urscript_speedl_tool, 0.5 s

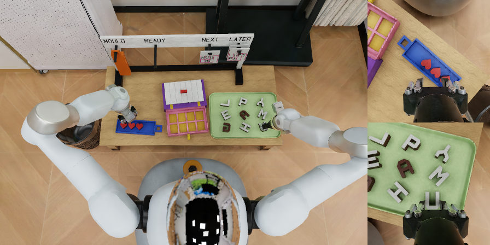R 422 1345 388, -5 98 17, 97 0 26, 38. L -283 1291 413, 0 100 1, -79 1 -61, 50. Camera 1584, -1 96 29, 100 1 0

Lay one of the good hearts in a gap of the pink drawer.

speedl(in_tool([0.000, 0.000, 0.000, 0.00, 0.00, -0.01]), a=5) # right
rq_move(187) # right
speedl(in_tool([0.027, -0.034, 0.013, 0.00, 0.00, 0.00]), a=5) # left
rq_move(132) # left
